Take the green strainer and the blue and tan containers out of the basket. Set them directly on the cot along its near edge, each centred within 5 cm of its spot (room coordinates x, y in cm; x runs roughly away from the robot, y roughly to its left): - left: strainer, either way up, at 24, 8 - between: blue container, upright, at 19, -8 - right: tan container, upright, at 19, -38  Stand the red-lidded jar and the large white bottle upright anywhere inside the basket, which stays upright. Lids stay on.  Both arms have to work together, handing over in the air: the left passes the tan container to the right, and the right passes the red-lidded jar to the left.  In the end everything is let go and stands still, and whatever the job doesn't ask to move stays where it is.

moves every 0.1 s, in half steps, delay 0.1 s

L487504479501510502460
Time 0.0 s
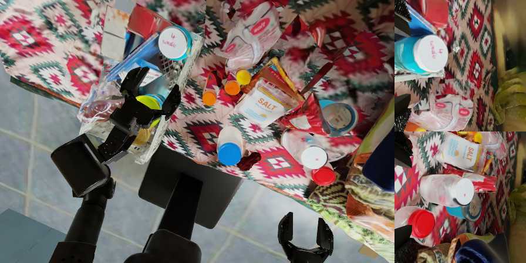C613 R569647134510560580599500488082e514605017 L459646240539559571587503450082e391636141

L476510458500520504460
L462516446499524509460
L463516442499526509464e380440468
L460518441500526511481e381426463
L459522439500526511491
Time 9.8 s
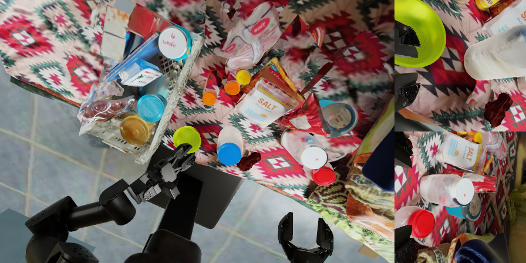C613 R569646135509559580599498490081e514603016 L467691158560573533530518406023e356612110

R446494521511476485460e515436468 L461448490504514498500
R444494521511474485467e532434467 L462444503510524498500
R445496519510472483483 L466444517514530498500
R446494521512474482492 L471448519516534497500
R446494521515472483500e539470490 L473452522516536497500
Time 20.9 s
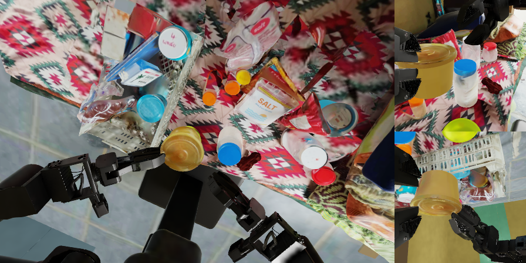C613 R493626171423533554480406528031e574612060 L459626185584553508447585496009e339569135

hold
hold
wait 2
R486504512504500498500
R472508521507500495500
R471508519
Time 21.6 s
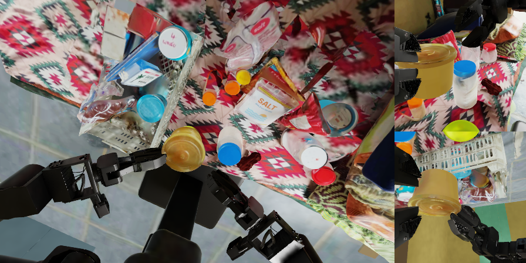C613 R490627173424533555478406526031e573615062 L460626185584553508447585496009e339569136

R478506514
R482508514
R486508512502500499500
R489506509
R490506506
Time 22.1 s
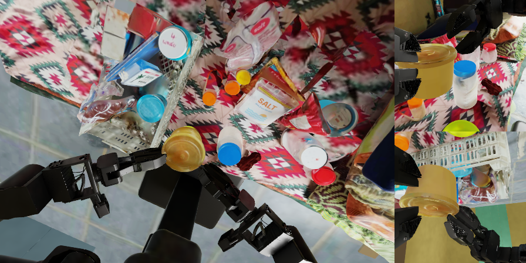C613 R485628176424533556477406524031e569619066 L460626185584553508447585496009e339569136

R492506506
R494506507
R494504507
R494504507
R497504503
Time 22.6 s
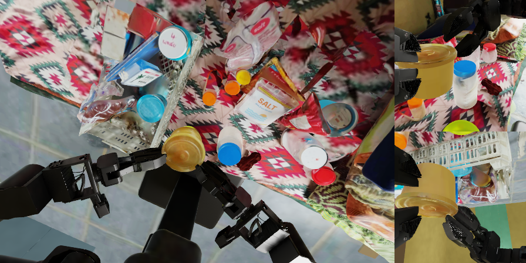C613 R483629178424533556477406524031e568621068 L460626185584553508447585496009e339569136

R499504503500500500469
R501502502500500500469
R500500500498500501479
R497496499500498500493 L500500496
R497496499500498500493 L500500496
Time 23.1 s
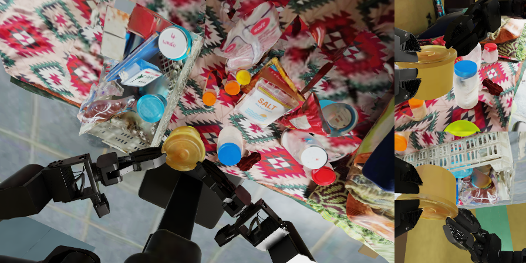C613 R483630178424534555476406525009e568622068 L460626185584553508447585496009e339569136

R497496499501500502493 L500500496
L500500496
hold
hold
hold
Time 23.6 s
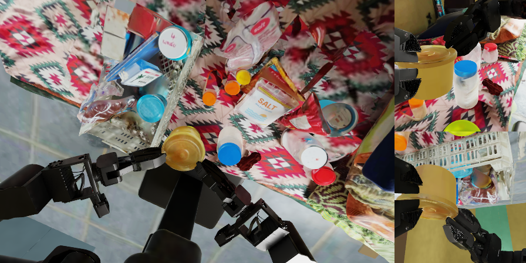C613 R483630178424534555477406525009e568622068 L460626185584553508447585496009e339569135

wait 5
L501500497499500498526
L501500497499500498526
L499500498500500500521
R503504501 L496502506501498502509
R522504486499502498493 L478488505494496502500
R542506471499504498493 L459476500488492503500
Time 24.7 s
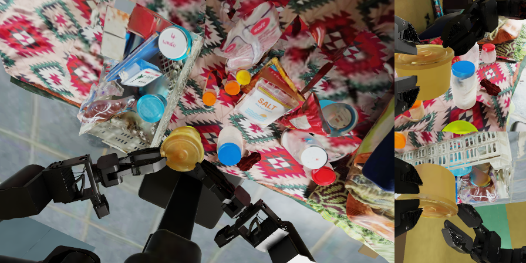C613 R483629178424533556477406524008e568621067 L459625184585553507447585495033e339569135

R555506462501506497493 L468482502480486504540
R558504456501508497493 L487494501474484505540
R558504456499508498493 L516510496470486506540
R558506456499506498493 L536522493468486507523
R559506456499508498493 L547526489466486506511
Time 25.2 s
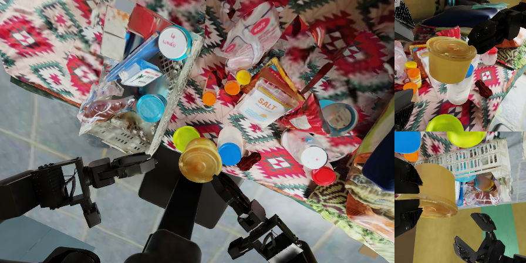C613 R497629168427533560478406525008e573609052 L457624184581558505446579470075e339568133

R559506456498508496493 L547528489466486506500
R558506456498506496493 L547528489468486507500
R560506457499508498493 L547528487468486507500
R564506460499510498493 L547528487466486508500
R564508460499508498493 L547528489466486508500
